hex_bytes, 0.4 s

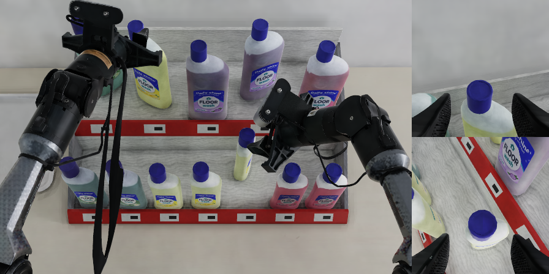R 104 754 415, -56 77 31, 49 0 87, 55. L -137 627 550, 22 43 87, 97 0 -24, 55. Camera 967, 0 88 48, 100 0 0

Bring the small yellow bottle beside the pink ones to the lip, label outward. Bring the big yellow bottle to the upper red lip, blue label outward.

7FB7FC8378168017F36FA7FB7FE8357A78078216EF
